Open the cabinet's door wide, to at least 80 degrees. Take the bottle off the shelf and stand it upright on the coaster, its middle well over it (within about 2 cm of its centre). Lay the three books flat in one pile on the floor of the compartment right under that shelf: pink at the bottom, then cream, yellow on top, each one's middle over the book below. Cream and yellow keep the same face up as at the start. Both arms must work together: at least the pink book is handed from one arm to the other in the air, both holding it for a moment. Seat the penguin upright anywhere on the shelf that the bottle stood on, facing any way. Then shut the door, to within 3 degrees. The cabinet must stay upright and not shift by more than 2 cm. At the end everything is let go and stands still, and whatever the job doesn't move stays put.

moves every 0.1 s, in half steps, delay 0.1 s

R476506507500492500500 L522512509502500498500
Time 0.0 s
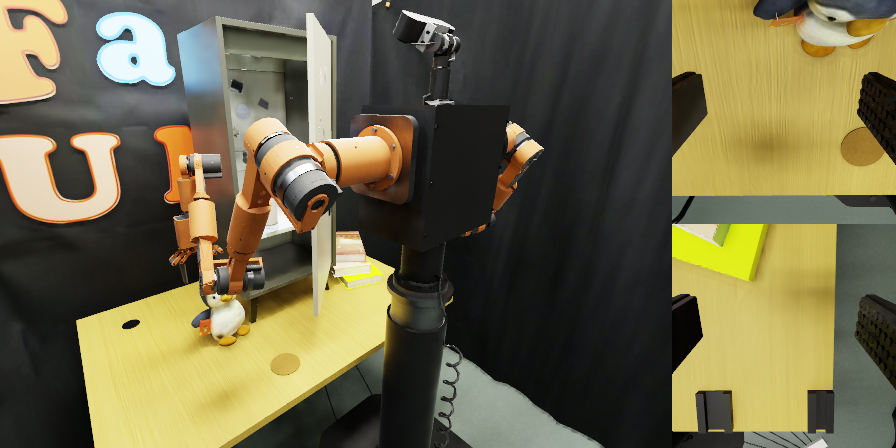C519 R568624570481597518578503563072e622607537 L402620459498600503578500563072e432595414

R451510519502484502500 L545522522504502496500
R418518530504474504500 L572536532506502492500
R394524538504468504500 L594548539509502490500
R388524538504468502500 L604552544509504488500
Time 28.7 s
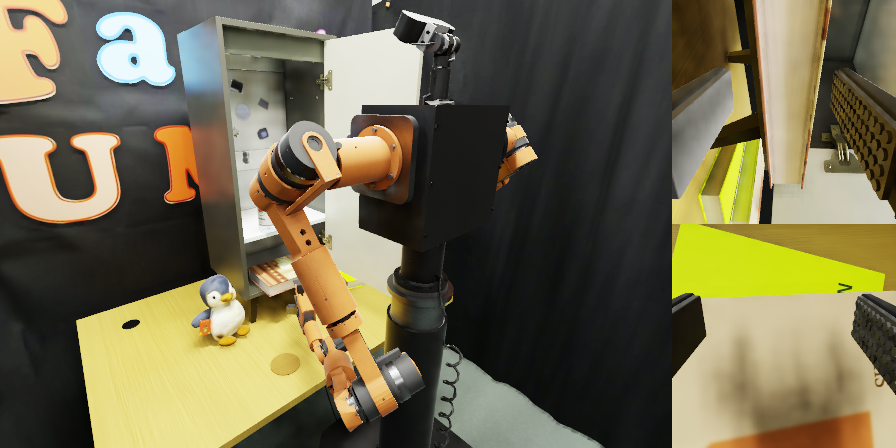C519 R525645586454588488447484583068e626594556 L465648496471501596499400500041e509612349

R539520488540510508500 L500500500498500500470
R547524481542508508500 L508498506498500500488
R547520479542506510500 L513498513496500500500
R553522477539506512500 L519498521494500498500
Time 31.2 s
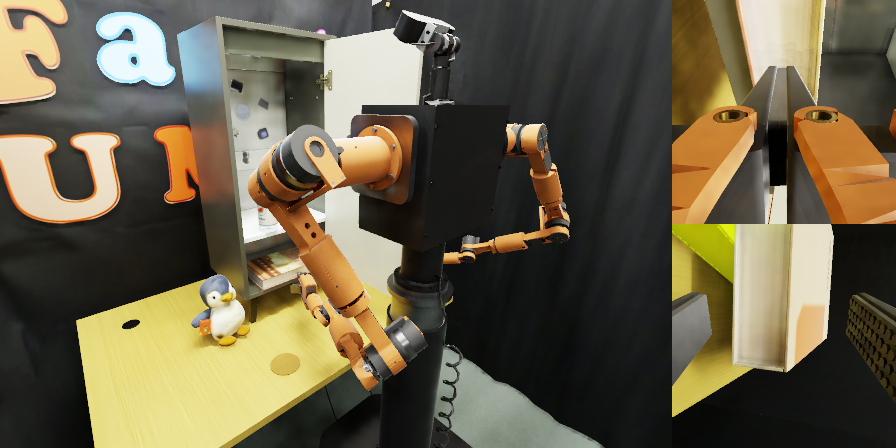C519 R561665580420530552478405521066e683598504 L466646518472512595497401511000e516613370

R522528505512486509500 L483500521
R518524505510488507500 L479498525
R512516503508492504500 L477498527
R506508502504496502500 L477498525
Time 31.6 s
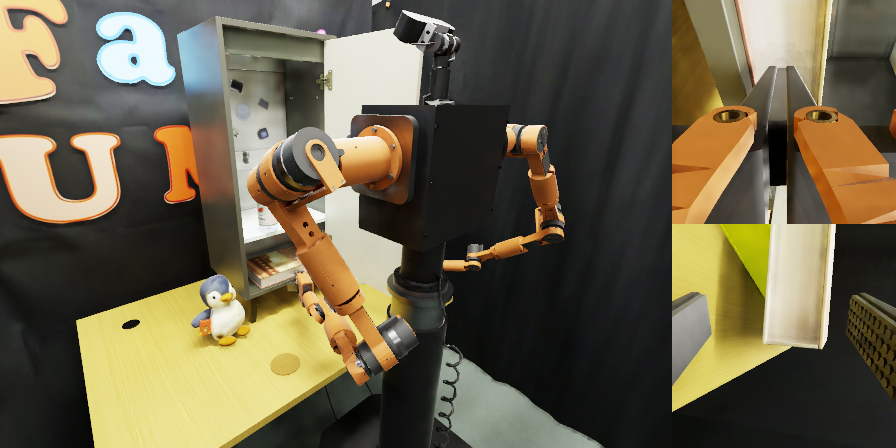C519 R566671581415522547481403512066e681599506 L462647523472511595497401511000e512614374

R502502500 L479498525
L483500519
L487500515
L498500496
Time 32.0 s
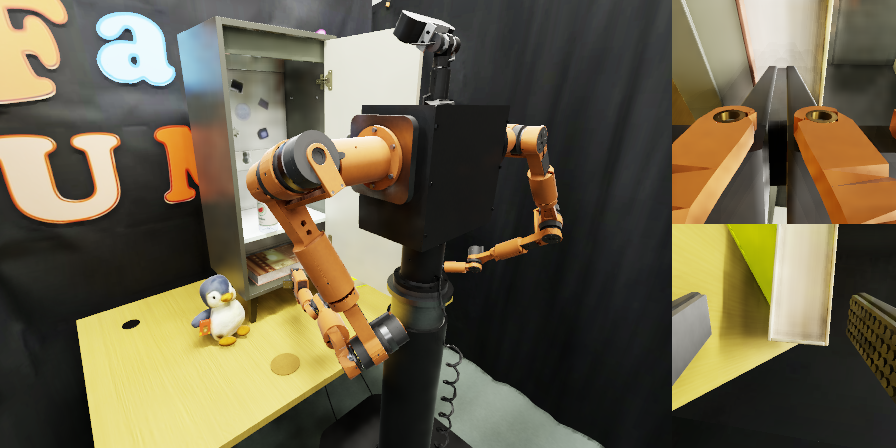C519 R566671582414522546481402511066e680600506 L458647527472511595497401511000e509615377

L505498476
L513498443506504502500
L521500415512510503500
L537514406512522503500e375512375
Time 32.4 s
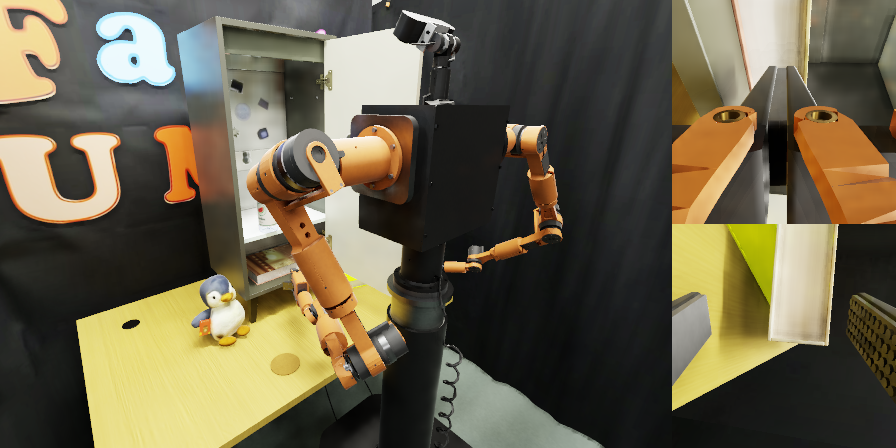C519 R566671582414522546481402511066e680600506 L460645520474507596498400507000e504616370

L555522407510532503500
L567532415506542502500
L578538426502548504500
L580540432500550504500
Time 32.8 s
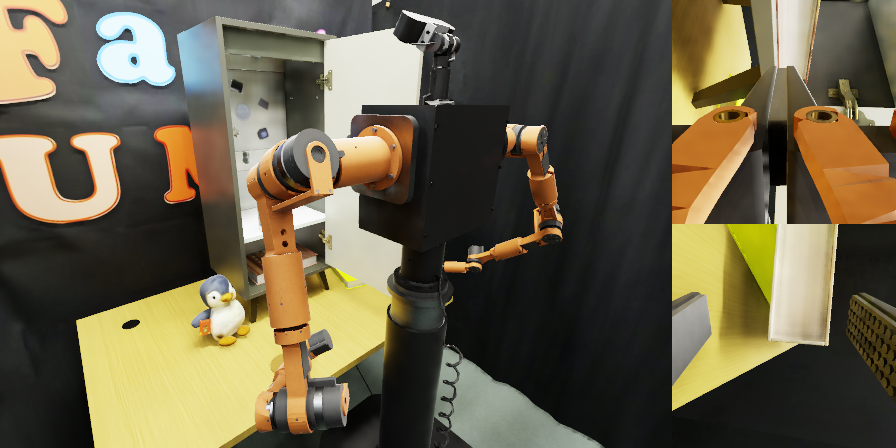C519 R566671582414522546481402511066e680600506 L473650501500500600499400500000e473616349

L582538436500550502500
L580540434502550502500
L580538434502552502500
L561528451500540502500
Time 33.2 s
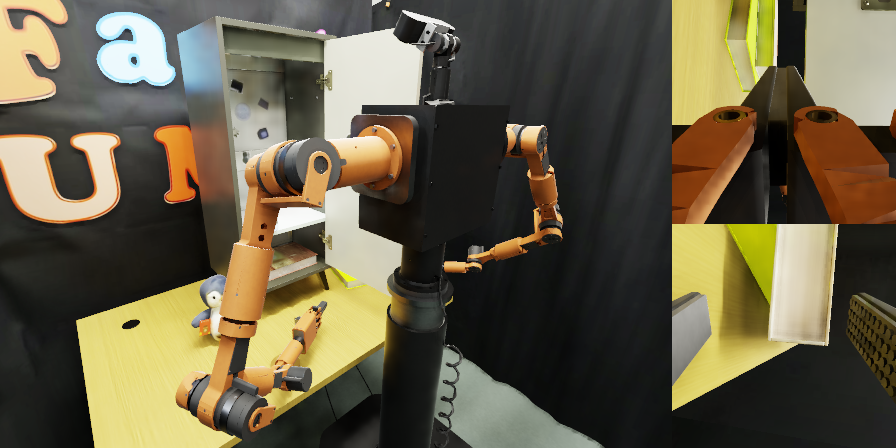C519 R566671582414522546481402511066e680600506 L492659486538500593499400500000e445610352

L542520466502528502500e491500518
L523510483502514502500e512506501
L508502496
hold
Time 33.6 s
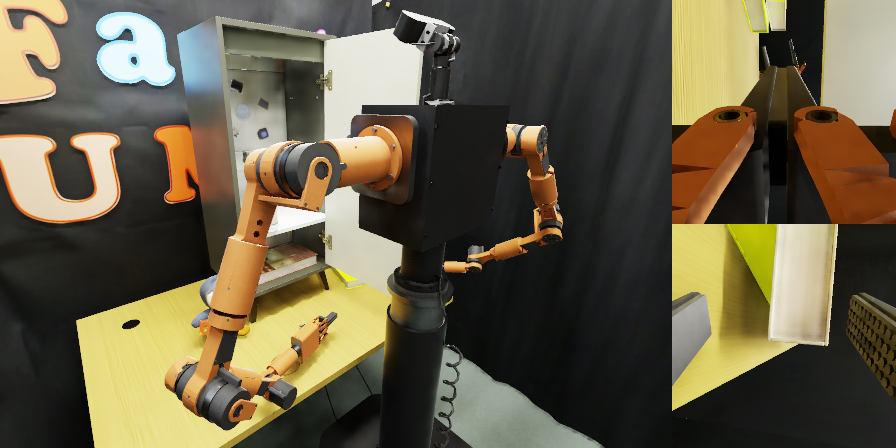C519 R566671582414522546481402511066e680600506 L498663480553501585501400500000e439608356

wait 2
R492500508502498500500 L500500500500500500540
R483500515502496500500 L500500500500500500540
R473500523500496500500 L500500500500500500540
R466500528500494498500 L500500500500500500540e525508485
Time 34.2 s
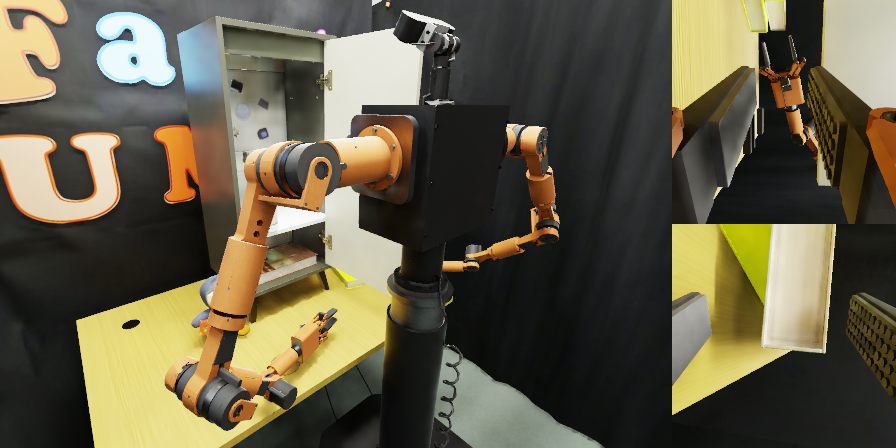C519 R563671583413521545482402510066e678600509 L498663480553501585501400500034e440609356

R463498524 L500500500500500500528e533510482
R465498520 L502500498500500500515
R465500518
R465500518
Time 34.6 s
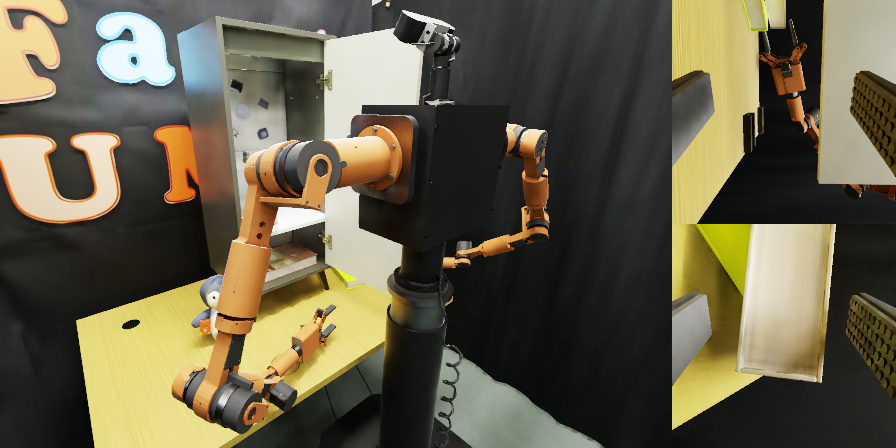C519 R556671588412521543481402509066e674602515 L499663480553501585501400500067e444610354

R463498518 Le523508491
R463498516 Le527508489
R471500512
R479500511
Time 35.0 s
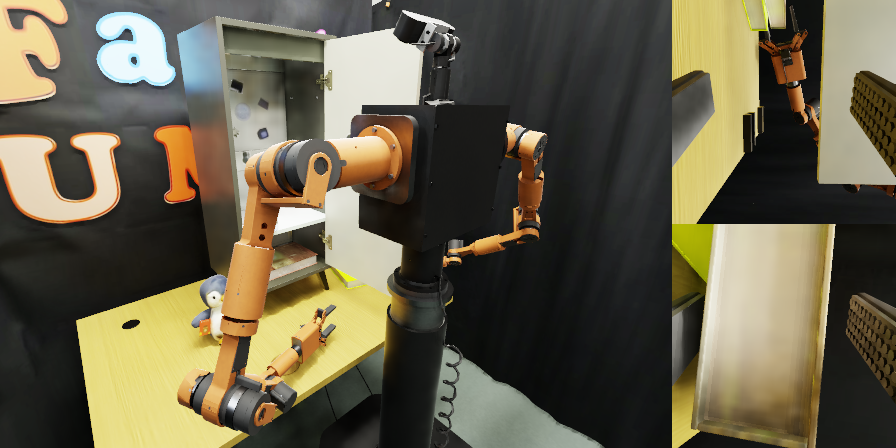C519 R548671592412521543481402509066e669604518 L499663480553501585501400500067e446611353

R490500505
hold
hold
hold
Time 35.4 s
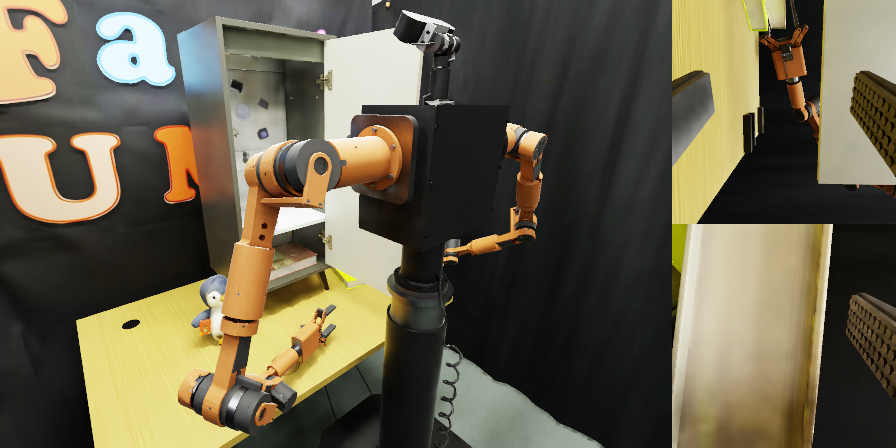C519 R546670593412521543481402509066e667605519 L499663480553501585501400500067e446611352

R500500500500500500460
R500500500500500500460
R502502500500500500460
R500500500502500500460
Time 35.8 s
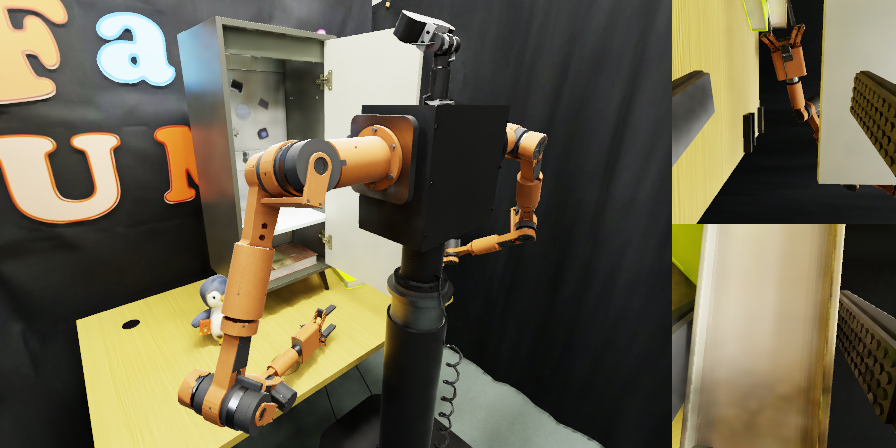C519 R546671593412521543481402510052e667605519 L499663480553501585501400500067e446611352

R500500500500500500460
R500500500500500500460
R500490498502500502490
R502478498504500506490
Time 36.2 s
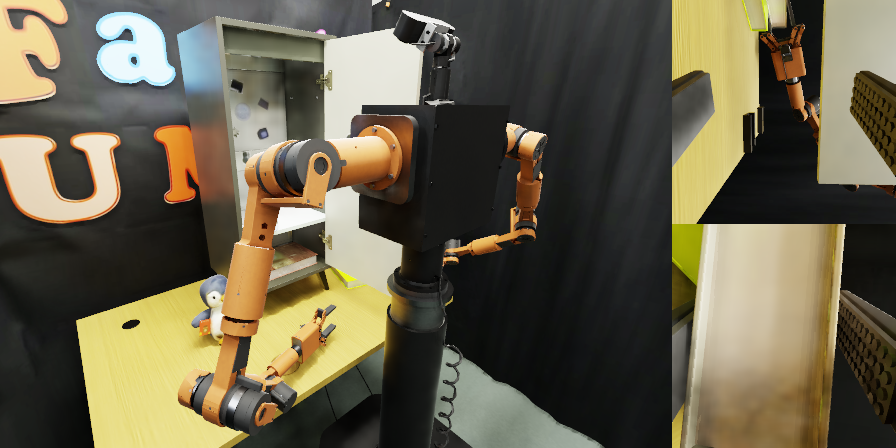C519 R546670593412521543482402510052e667605519 L499663480553501585501400500067e446611352

R506462498505500510490
R508452494505500510460
R526454467505488514460
R543460442507476516460
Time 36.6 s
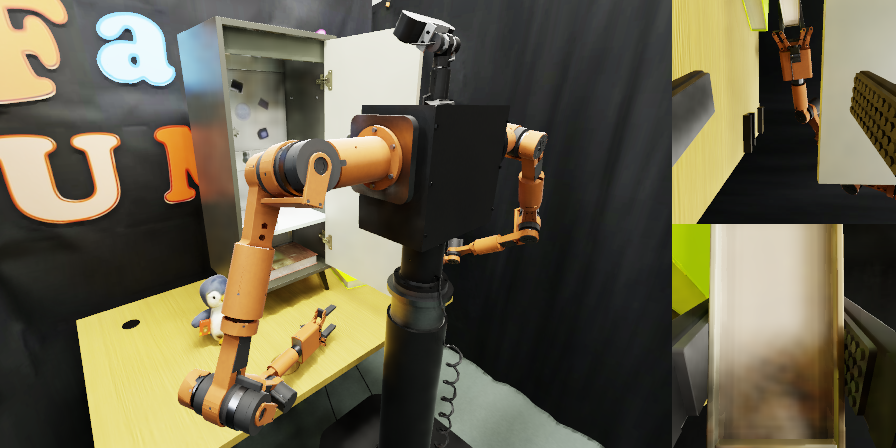C519 R548663591410513542489401506040e669604517 L499663480553501585501400500067e446611352

R555476415505464514460
R558490393503456512460
R543500380502456508490
R525498375502458506490
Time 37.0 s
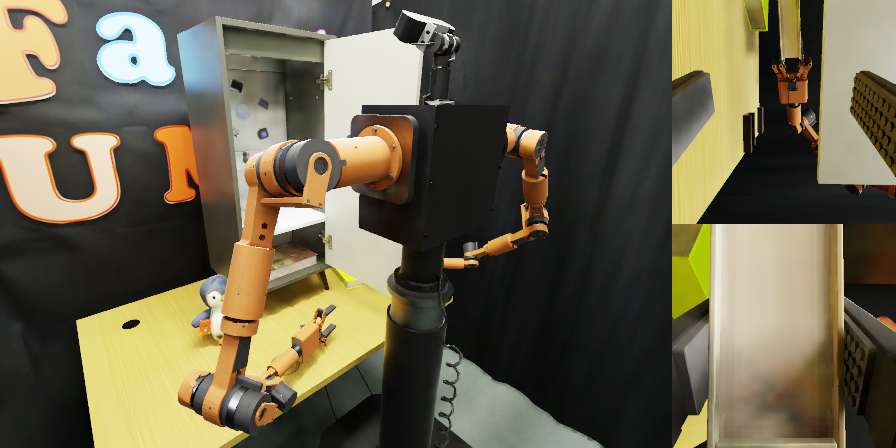C519 R560662570401505516495400501040e676600518 L499663480553501585501400500067e446611352

R505498372502462506490
R493500373500464504490
R476498381500470502490
R462496386500478502490
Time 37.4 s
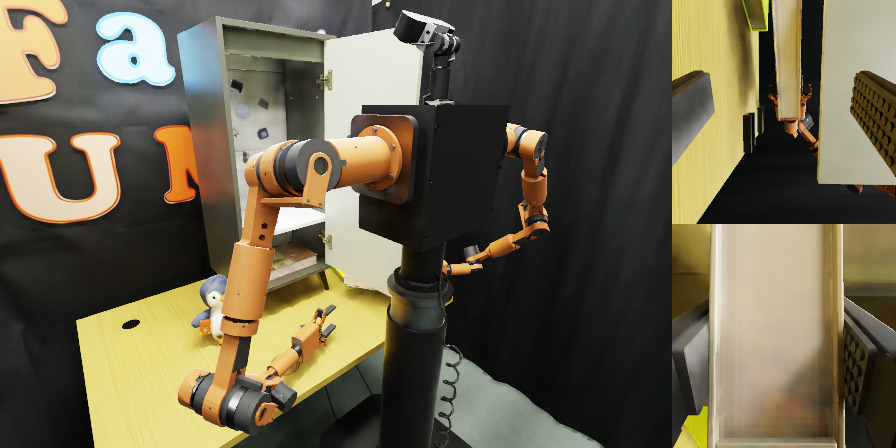C519 R561662543401503488497400500040e676599519 L499663480553501585501400500067e446611352

R447498399498486502490
R435496406498490500490
R434494420
R438494429
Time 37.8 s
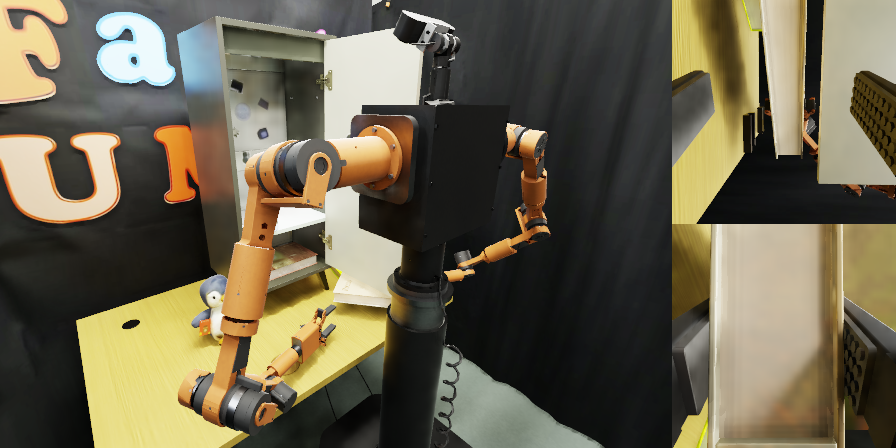C519 R549662522403503478497400500040e675602515 L499663480553501585501400500067e446611352

R447494445
R456494456
R472494470
R483494481
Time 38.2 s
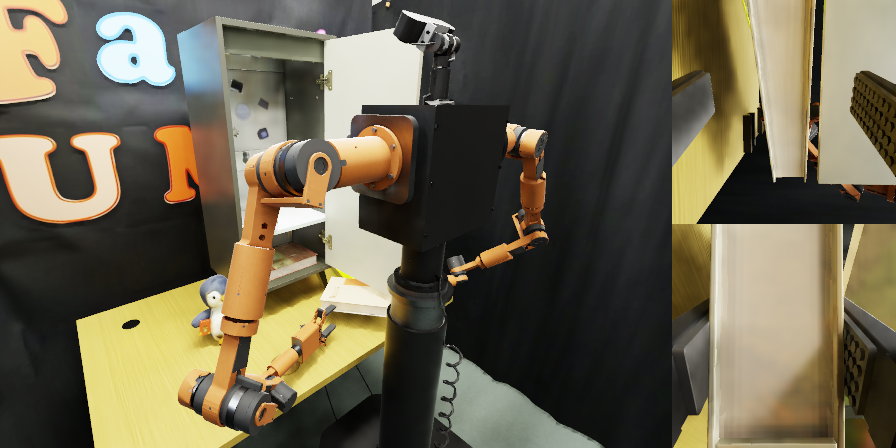C519 R539663511403503478497400500040e671605511 L499663480553501585501400500067e446611352

R492494492
R498494498
R500494498
R500494498
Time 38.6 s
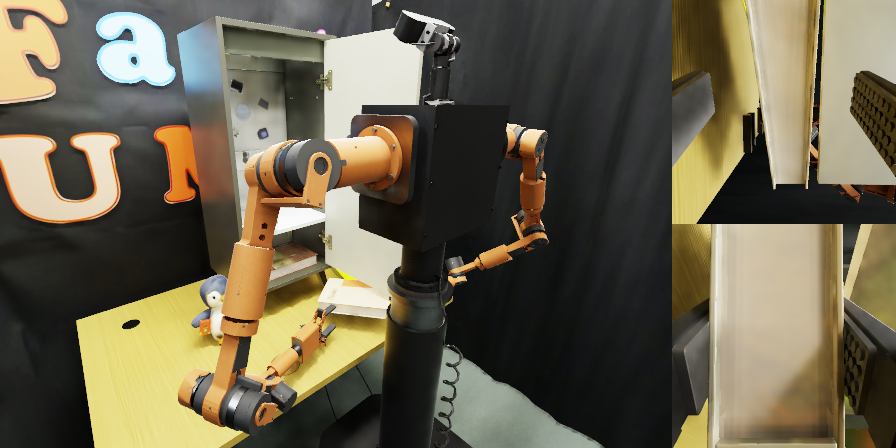C519 R537662509403503478497400500040e671606510 L499663480553501585501400500067e446611352

R498494500
R498494500
R500494498
R500494498
R500494500
R498494500
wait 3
L509500511
L517498519
L528494532
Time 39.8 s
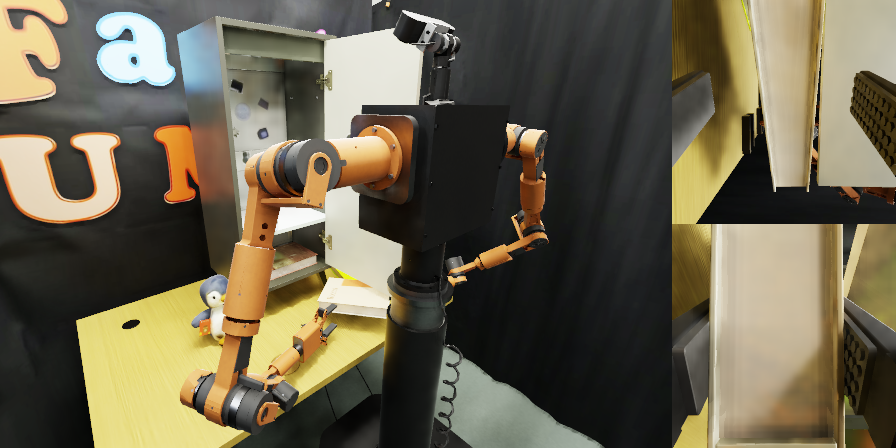C519 R537662509403503477497400500040e671606510 L500663481553501585501400500067e448611353

L536492540
L532494544e539518522
L528498544e539516526
L522500533
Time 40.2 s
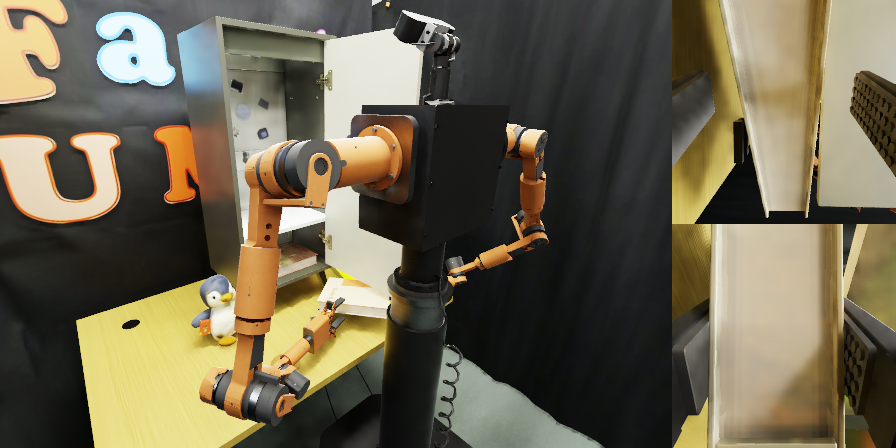C519 R537662509403502477497400500040e671606510 L507662490553500585500400500067e453614358

L517498525
L507498512
hold
hold
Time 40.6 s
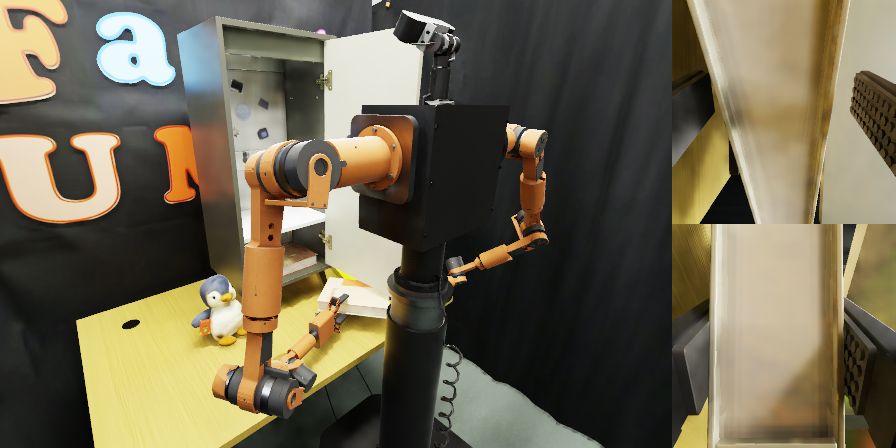C519 R537662509403502477497400500040e671606510 L510662494553500585500400500067e456616362

hold
L500500500500498500460
L500500500500500500460
L500500500500500500460
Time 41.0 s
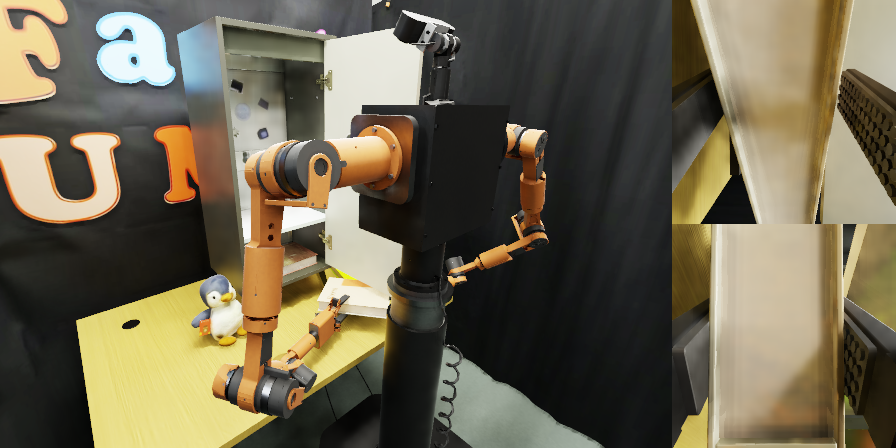C519 R537662509403502477497400501040e671606510 L510662494553500585499400501049e456616362

L500500500500500502460
L500500500500500502461
L500502500502500502461
hold
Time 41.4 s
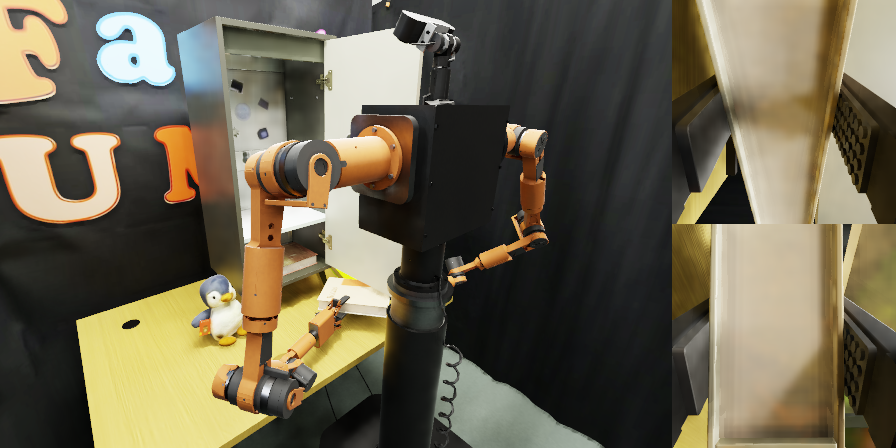C519 R537662509403502478498400502040e671606510 L509661494553500585499400501041e456616361

hold
hold
hold
R500504500500500500526 L500498500
R500506500500500500526 L500494500
